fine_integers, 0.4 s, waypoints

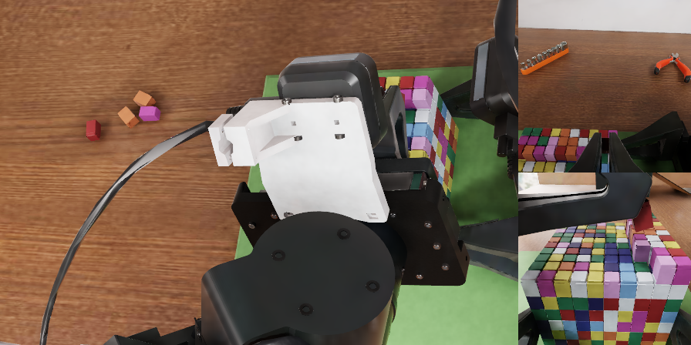R 326 10 28, -2 99 -14, 100 2 0, 81. L 330 25 100, 96 2 -28, 3 -100 4, 6. Camera 25 -203 698, 37 41 -83, 18 -91 -37
32623,995,2793,-12907,-13201,-11241,8056,33011,2473,9990,24989,666,18830,611

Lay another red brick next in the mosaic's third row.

32621,994,2797,-12910,-13191,-11236,7836,32529,2432,12200,26206,490,16992,278
